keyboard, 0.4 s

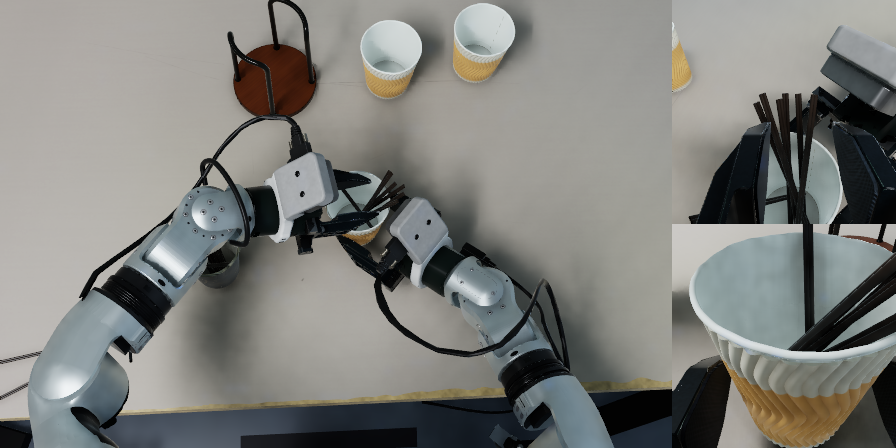R 29 900 314, -75 26 61, 63 0 78, 62. L 30 818 307, 91 35 25, 23 8 -97, 32. Camera 939, 0 95 32, 100 0 0

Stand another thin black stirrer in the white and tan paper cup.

R> x3 L> a66 r31 w5 k1 q2 j8
